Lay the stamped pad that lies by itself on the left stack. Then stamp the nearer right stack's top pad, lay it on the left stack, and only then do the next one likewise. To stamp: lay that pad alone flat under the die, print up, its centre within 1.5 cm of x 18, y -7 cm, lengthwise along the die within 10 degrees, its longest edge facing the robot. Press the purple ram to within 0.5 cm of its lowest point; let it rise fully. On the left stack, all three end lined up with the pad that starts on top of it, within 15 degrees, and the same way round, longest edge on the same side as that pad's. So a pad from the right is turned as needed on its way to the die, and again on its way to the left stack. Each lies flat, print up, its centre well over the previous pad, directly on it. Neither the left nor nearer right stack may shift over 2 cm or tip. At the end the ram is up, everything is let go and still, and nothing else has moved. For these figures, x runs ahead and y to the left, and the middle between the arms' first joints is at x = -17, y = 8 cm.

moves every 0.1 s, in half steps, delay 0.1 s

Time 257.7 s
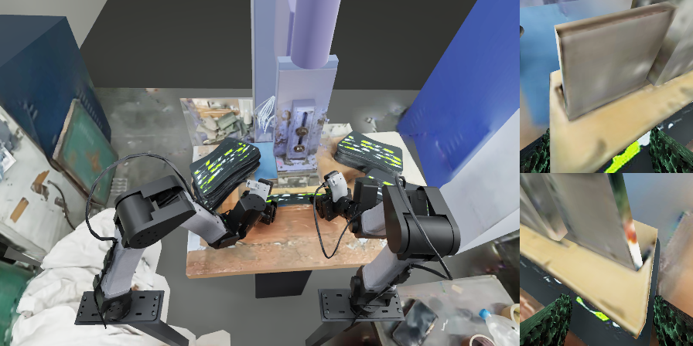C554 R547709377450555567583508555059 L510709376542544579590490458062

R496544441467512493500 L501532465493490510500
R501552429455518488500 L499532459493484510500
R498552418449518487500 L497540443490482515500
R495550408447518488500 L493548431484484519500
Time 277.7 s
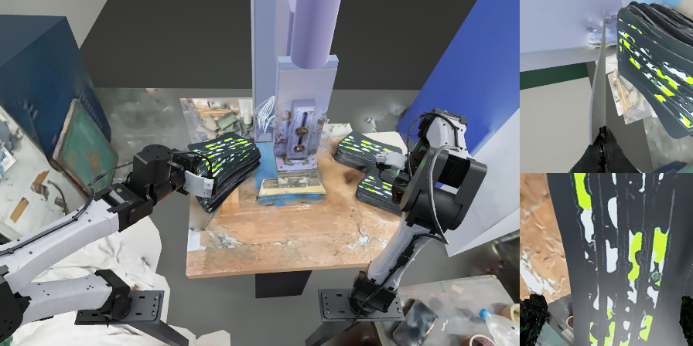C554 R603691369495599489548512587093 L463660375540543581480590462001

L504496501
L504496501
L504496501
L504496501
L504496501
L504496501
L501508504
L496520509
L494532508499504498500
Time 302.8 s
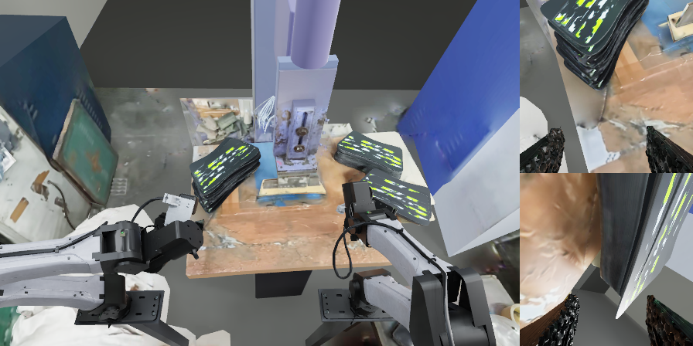C554 R593695352570558542527424559049 L460676338519565574597501474057

R508478529523506494500
R507484527519506495500
R508490523517504495500
R508486521515504496500
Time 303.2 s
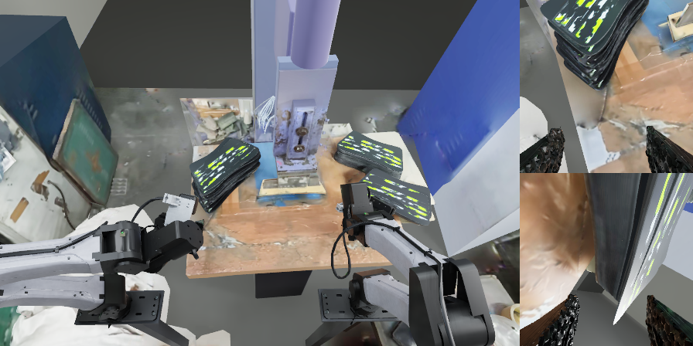C554 R593695354571556544527422556049 L460676338519565574597501474057

R507480517515504496500
R507476517515504496500
R508476514513504494500
R508478512513504494500
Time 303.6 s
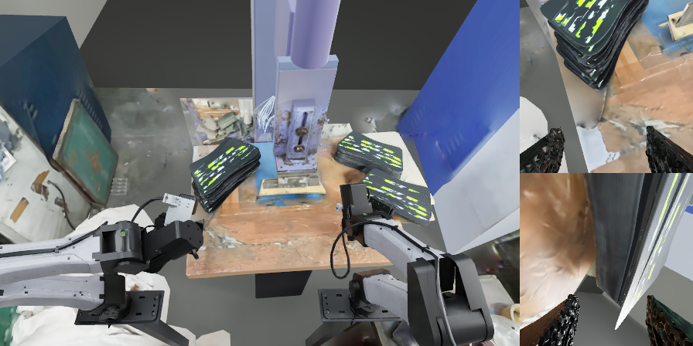C554 R593696355571555544527421555049 L460676338519565574597501474057

R508478512513504494500
R508478512511504495500
R509478510511504495500
R509478510511504495500
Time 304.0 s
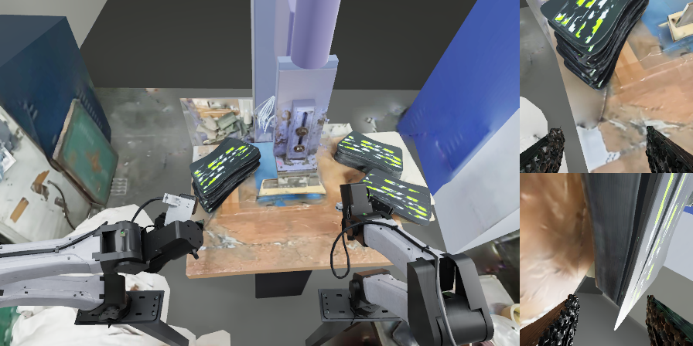C554 R593696355571555545527421554049 L460676338519565574597501474057

R509478510511504495500
R509478510511504495500
R509478510511504495500
R507480510511502495500
R504484507507502496500
R502488506505500496500
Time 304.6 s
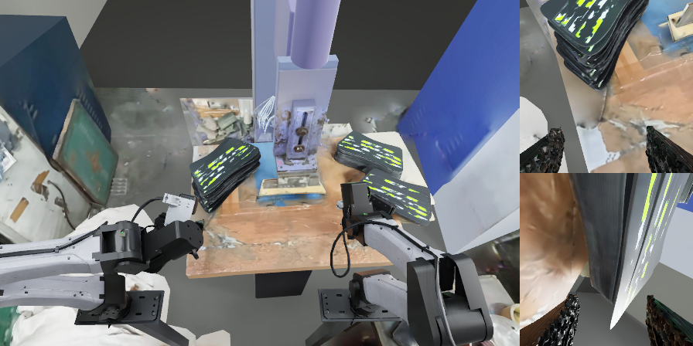C554 R594694356572552545527418551049 L460676338519565574597501474058

R501492504
R501492504
R501494502
R501494502
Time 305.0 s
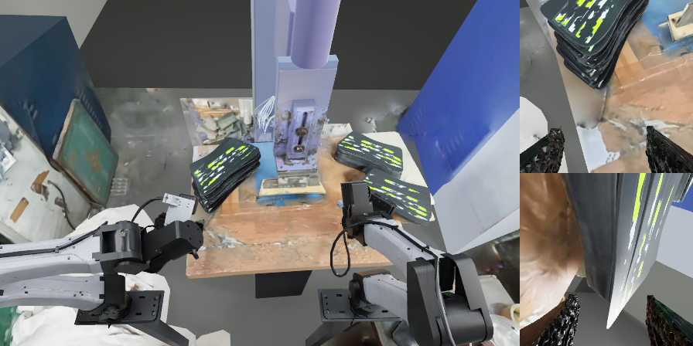C554 R594694356573552546526418551049 L460676338519565574597501474058

R500494500
R500496500
R501496502
R500496500
R500496500
R500496500
R508500514
R516504527
R517508533
R510510537
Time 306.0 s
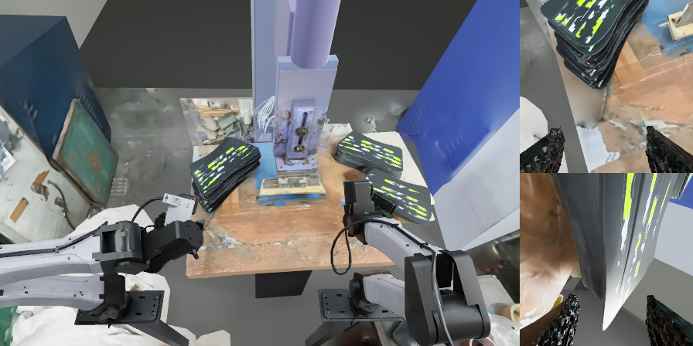C554 R597694358575550543526418550049 L460676338519565574597501474058

R501506535503494503500
R496502532504492505500
R492498523504492505483
R487496514504494505483
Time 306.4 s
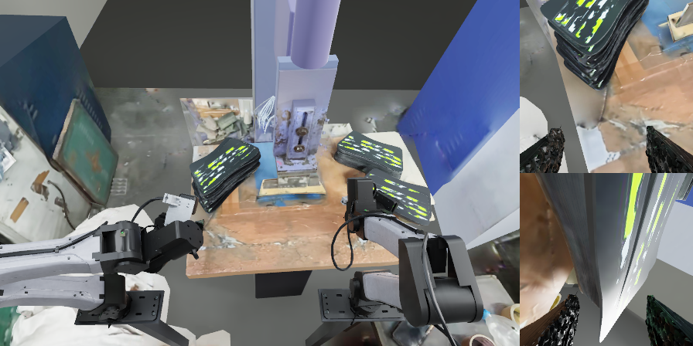C554 R598695360575550543525418551045 L460676338519565574597501474058

R486490510504494505480
R486484508504494505488
R489474505502496506485
R489466505502496506491
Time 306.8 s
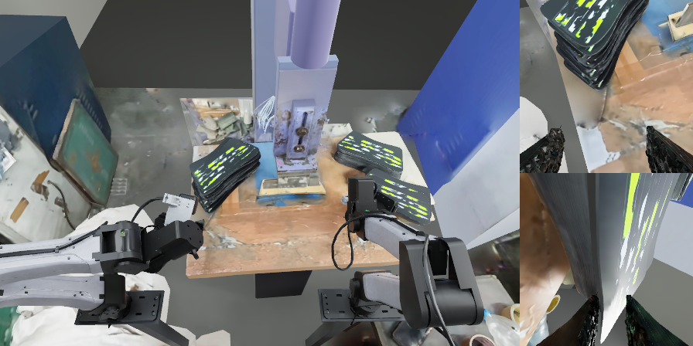C554 R598694360575549544525417550018 L460676338519565574597501474058

R489462511500496506492
R490460515502496506500
R492462517500496506500
R494464516499496504500
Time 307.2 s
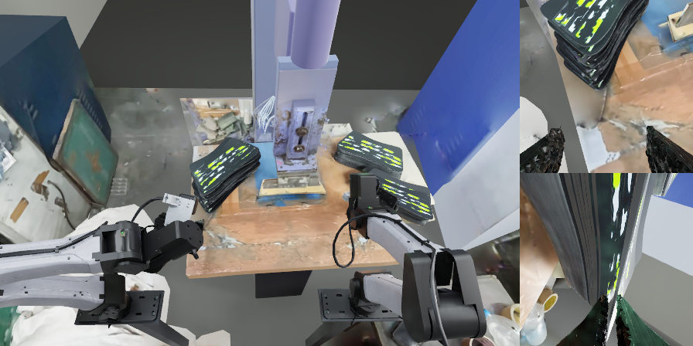C554 R598690360575549544525417549010 L460676338519565574597501474058

R495464520499494504491
R496462522499494504491
R496472516499494504500
R492492508493492506500
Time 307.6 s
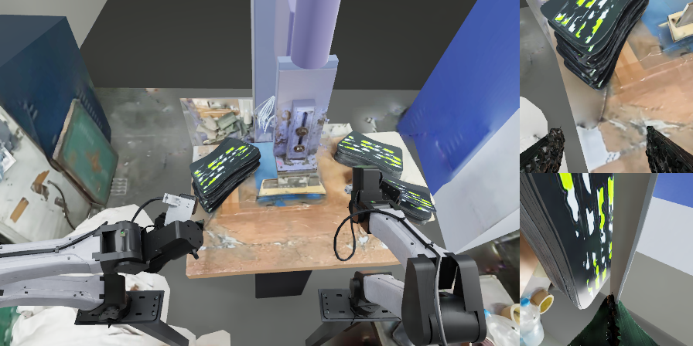C554 R599684363575548545525415547002 L460676338519565574597501474058

R491498505493494506500
R491498505493494506500
R491498505493494506499
R491500505493494506499
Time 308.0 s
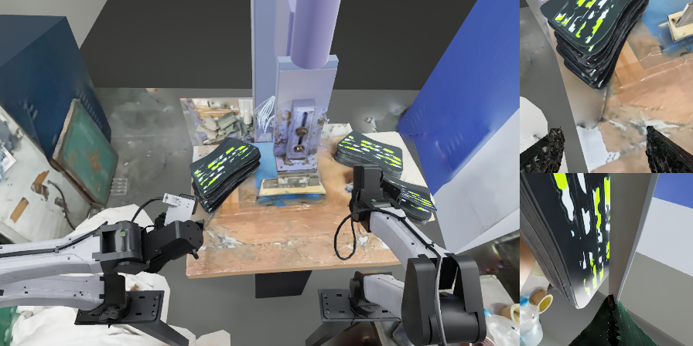C554 R599684363575548545526415547002 L460676338519565574597501474058

R491500505493494506499
R491500505493494506499
R491500505493494506499
R491500505493494506499
R491500505493494506499
R493500504495494505499
R495502504497494503499
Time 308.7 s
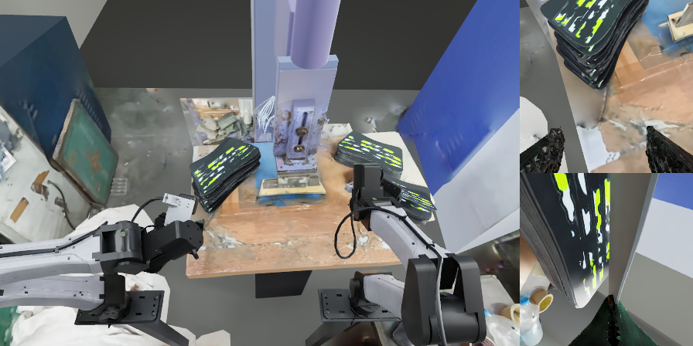C554 R598683363574550545526417549002 L460676338519565574597501474058

R495502504
R495502504
R495502504
R495502504
R495502504
R497502503
R496502501
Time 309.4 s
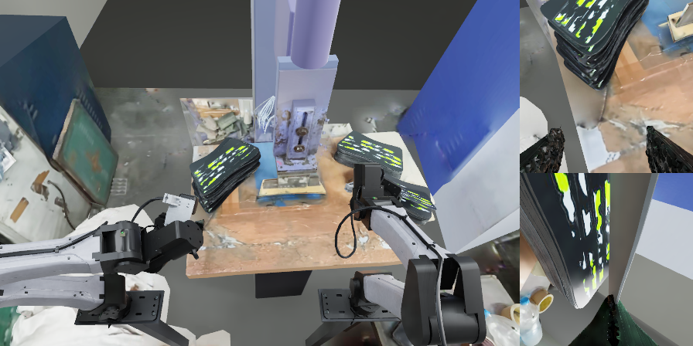C554 R598683363574550545526417549002 L460676338519565574597501474058

R496502501
hold
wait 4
R497486497
R496470495
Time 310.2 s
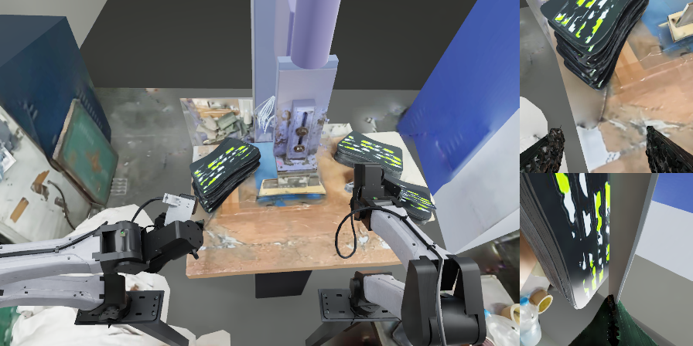C554 R598683363573550546526417550002 L460676338519565574597501474058

R493460490
R494452485502500499499
R477450475504494499499
R462450467506488498499
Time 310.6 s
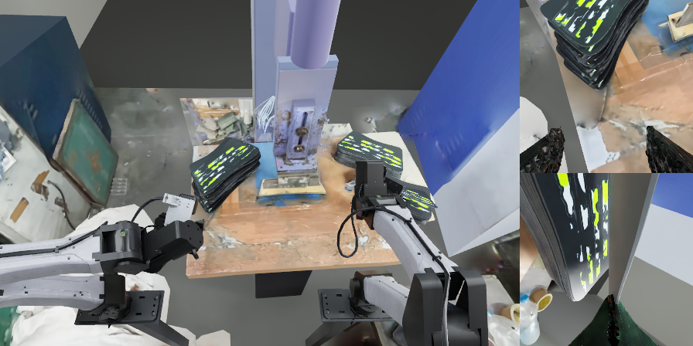C554 R596678361570553547525419553002 L460676338519565574597501474058

R445456459506486498499
R441460452506490498499
R452466453505498496499
R457466450507504494499
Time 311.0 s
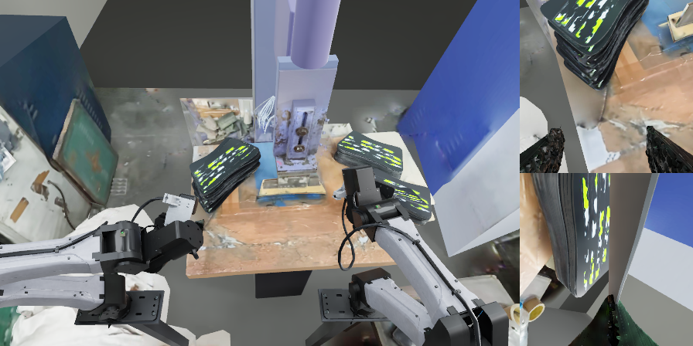C554 R584674357561555557518420557002 L460676338519565574597501474058

R458466447509506493499
R455464448510506493499
R456466452512506492499
R455470457514508490499
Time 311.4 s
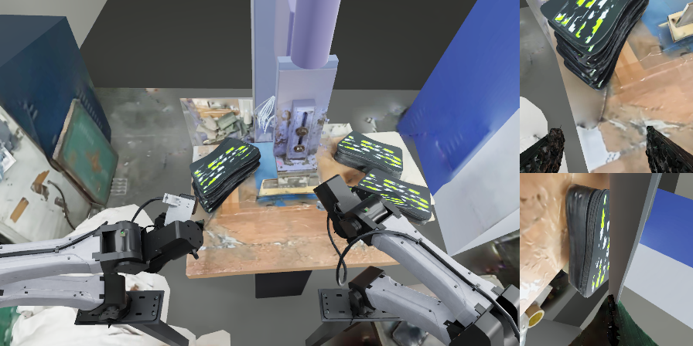C554 R569671350553557563514421560002 L460676338519565574597501474058

R466470466516508491499
R462472475519506495499
R455478486521500494499
R463478494520500497499
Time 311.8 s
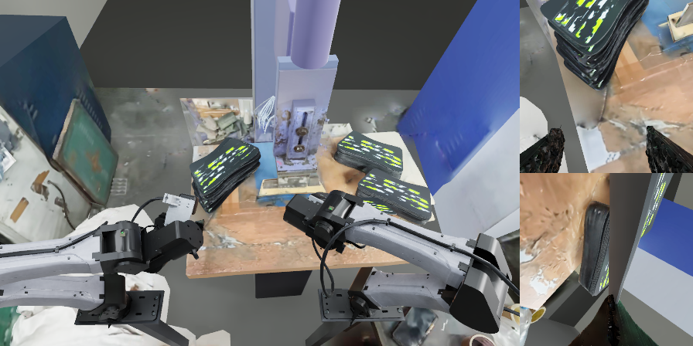C554 R559671345552556564509422561002 L460676338519565574597501474058

R456492500518498497499
R451502501518496497499
R442508501515492496499
R436518501514490498499
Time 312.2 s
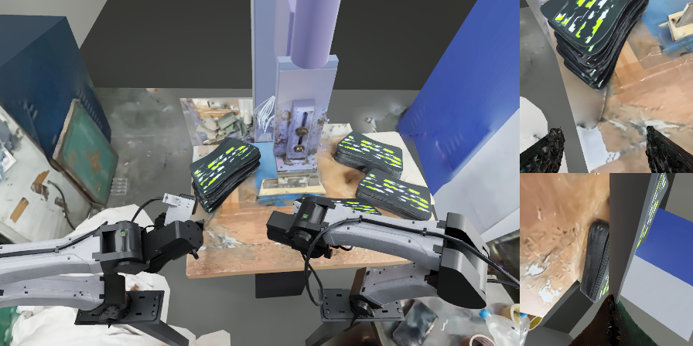C554 R550673343550554568504420560002 L460676338519565574597501474058

R433524504513490503499
R429528505514488504499
R425538508514486506499
R424544509515486508499
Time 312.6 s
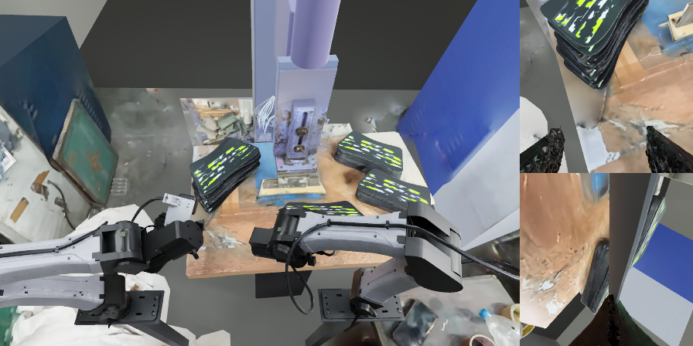C554 R540679342546553571498420560002 L460676338519565574597501474058

R434538510515488508499
R443542510512486507499
R451542510512486507499
R463534510511486503499
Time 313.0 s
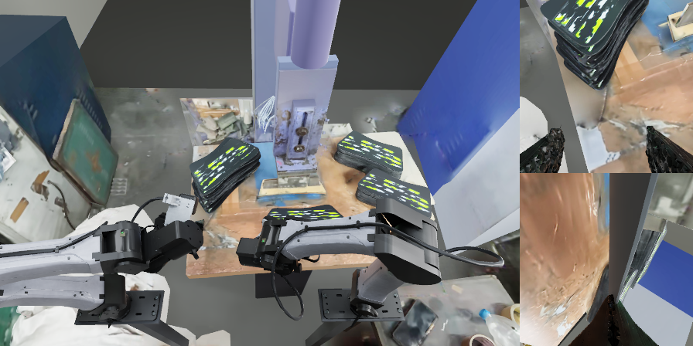C554 R531686342539554575499419559002 L460676338519565574597501474058

R479534520512490497499
R489528528511494495499
R495526533510494493499
R499522534512496492499
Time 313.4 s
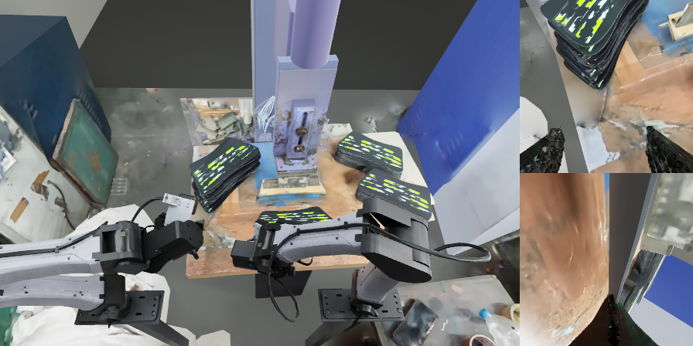C554 R527691344535555576498420559002 L460676338519565574597501474058

R504514528512496492499
R506508528512496490499
R508504529514498490499
R510502530514498490499
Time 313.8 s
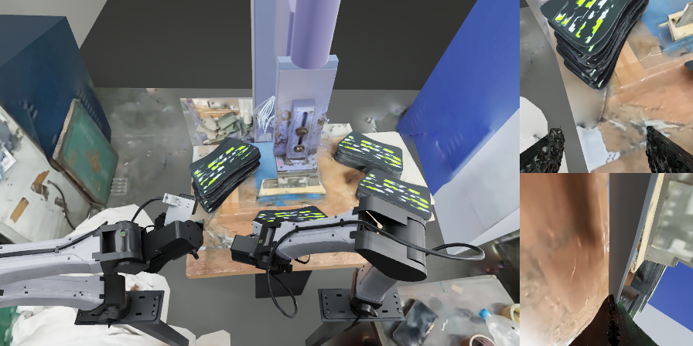C554 R526693346534556576499420560002 L460676338519565574597501474058

R512502530514498490499
R512502530514498490499
R513500525514498490499
R512498522516500489499
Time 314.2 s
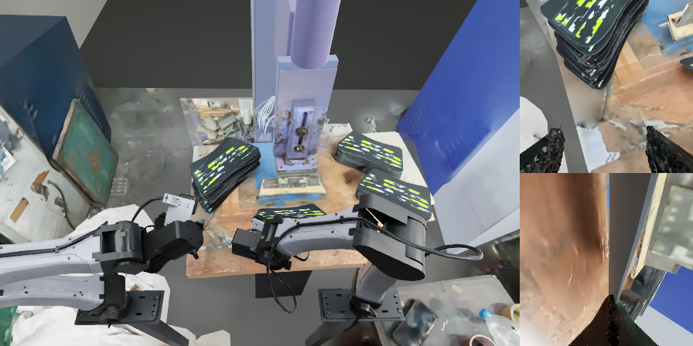C554 R526695349533557575499421561002 L460676338519565574597501474058

R513496517516500489499
R514494515516500489499
R514494515516500489499
R516494514516500489499
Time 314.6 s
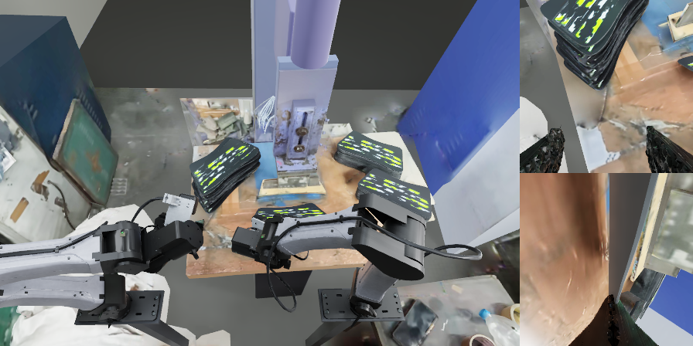C554 R525695349533557575498421561002 L460676338519565574597501474058

R516494514516500489499
R516494514516500489499
R516494514516502489499
R518494514516502489499
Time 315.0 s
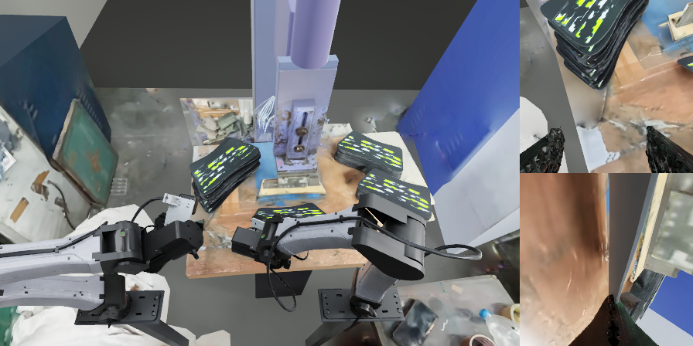C554 R525695349533557576498420561002 L460676338519565574597501474058

R518494514516502489499
R518492514516502489499
R518492514516502489499
R518494514516502489499
R518494514516502489499
R518494514516502489499
R518494514516502489499
R518494514516502489499
R516492512514502492499
R509492510511502495499
R502490508508500500499
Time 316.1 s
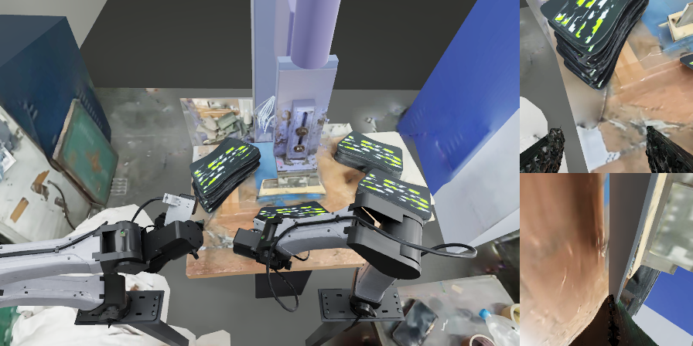C554 R527695350535553577494419558002 L460676338519565574597501474058

R502492506506500500499
R502494506506500500499
R501494504506500500499
R501494504
